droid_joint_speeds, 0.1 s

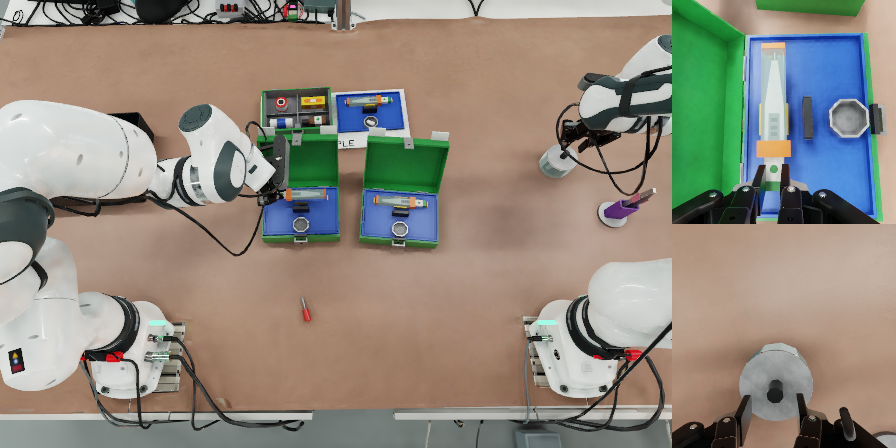R joints -17 4 8 -144 0 149 2, 457 -595 103, 0 0 -100, -18 -98 0, 42. L joints -74 8 27 -148 -49 161 88, 335 183 88, 0 -30 -96, -100 -1 0, 16. Camera -99 25 1034, 35 1 -94, 0 -100 -1

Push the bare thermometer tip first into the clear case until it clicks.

[0.00, 0.00, 0.00, 0.00, 0.00, 0.00, 0.00, 0.53, 0.02, 0.02, -0.02, 0.01, -0.02, 0.00, 0.01, 1.00]
